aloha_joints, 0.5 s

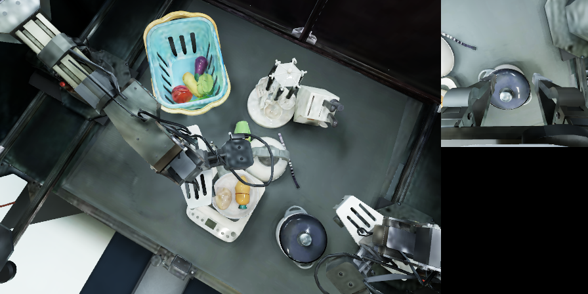R joints 11 -28 40 1 77 -58, -37 -270 158, 0 -1 -100, -35 -94 1, 50. L joints -14 8 7 8 64 -57, -84 57 147, 9 -21 -97, 78 63 -6, 63. Camera -117 0 707, 18 9 -98, 47 -88 1
[-0.247, 0.132, 0.114, 0.139, 1.126, -0.996, 0.98, 0.190, -0.487, 0.694, 0.013, 1.349, -1.009, 0.78]

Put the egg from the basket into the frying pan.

[-0.239, 0.047, 0.182, 0.134, 1.140, -0.982, 1.00, 0.189, -0.486, 0.694, 0.013, 1.349, -1.009, 0.79]
